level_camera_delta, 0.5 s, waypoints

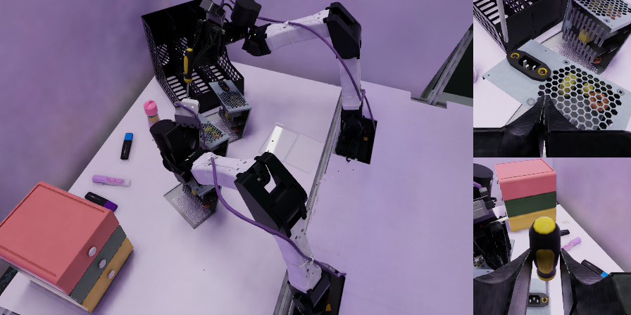R -125 615 800, -69 -15 -71, -72 2 70, 26. L -124 773 690, 17 20 97, 98 2 -18, 0. Camera 942, 0 80 60, 100 0 0

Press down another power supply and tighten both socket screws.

R506510496502493502474 L500502498497499497501
